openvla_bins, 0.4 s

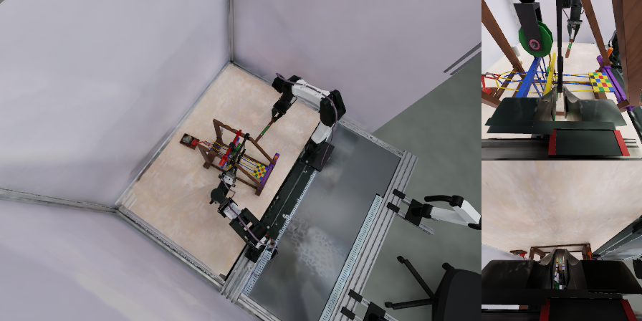R 194 -239 1307, -18 49 85, 78 59 -18, 16. L -31 41 1183, 45 -86 25, 89 43 -12, 12. Camera 1298, 1 -28 -96

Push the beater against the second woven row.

129 130 140 128 129 128 0 127 126 126 128 129 128 77
